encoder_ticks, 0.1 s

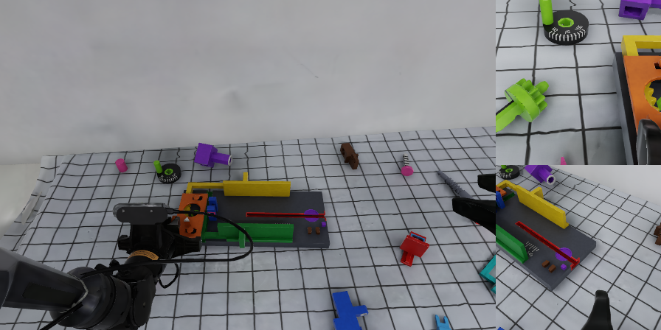R joints -31 62 -37 67 62 -99, 282 -264 236, 69 50 -52, 59 -81 0, 59. L joints -25 102 -22 -27 -49 6, 357 203 66, 87 -6 -49, -6 -100 1, 10. Camera 24 39 577, 69 2 -72, -1 -100 -4
1698,2753,1625,2807,2757,919,59,1762,3205,1799,1738,1493,2117,10

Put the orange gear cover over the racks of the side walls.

1698,2753,1625,2807,2757,919,60,1739,3209,1789,1700,1497,2131,0
